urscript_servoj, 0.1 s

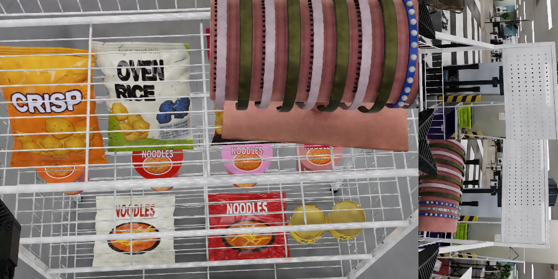R joints 50 0 -10 -142 -6 2 14, 384 -236 253, 99 15 0, 15 -99 4, 94. L joints 42 12 3 -142 9 13 8, 425 258 246, 100 3 -5, 2 -100 -4, 94. Camera 230 19 772, 37 -1 -93, -2 -100 0
servoj([0.8659, -0.0029, -0.1735, -2.4771, -0.0966, 0.0395, 0.2494]) # right
rq_move(0) # right
servoj([0.7266, 0.2111, 0.0492, -2.4821, 0.1500, 0.2293, 0.1364]) # left
rq_move(0) # left

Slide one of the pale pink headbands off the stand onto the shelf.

servoj([0.8614, -0.0019, -0.1508, -2.4465, -0.0763, 0.0189, 0.2389]) # right
rq_move(103) # right
servoj([0.7254, 0.2375, 0.0883, -2.5098, 0.2105, 0.2898, 0.0834]) # left
rq_move(107) # left
